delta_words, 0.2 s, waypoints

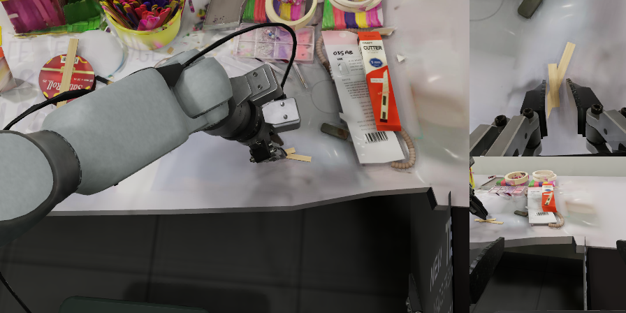R 286 975 235, -7 30 95, 100 3 6, 100. L 73 1088 462, 40 91 11, 26 0 -97, 18. Camera 1113, 0 92 38, 100 0 0

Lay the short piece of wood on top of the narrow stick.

L left 19 up 37 away 2 tipaway 0 open 1
